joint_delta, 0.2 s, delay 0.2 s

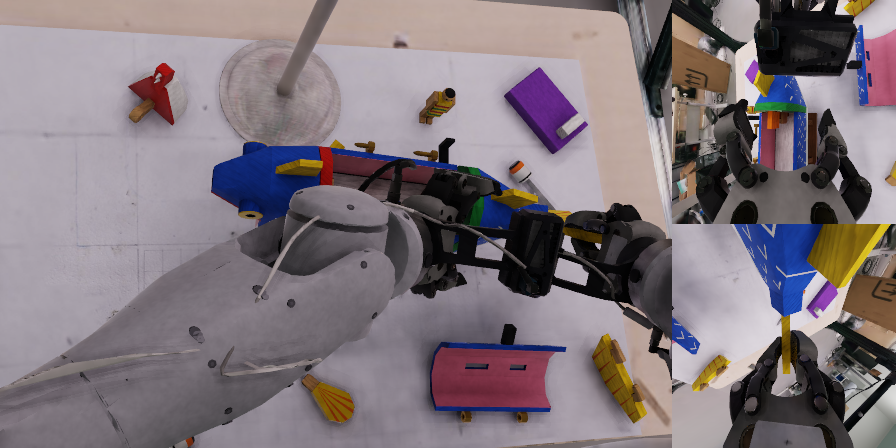R joints 76 60 -98 -115 -122 -47 41, 340 -300 123, 51 -6 -86, 85 -11 51, 11. L joints 60 -77 -26 -85 104 -26 -15, 335 -145 157, 27 -76 -60, -87 8 -49, 89. Camera 147 199 852, 26 -28 -92, -8 -96 27

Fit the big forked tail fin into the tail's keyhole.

R630465461547776396703489 L500500500500500500500501
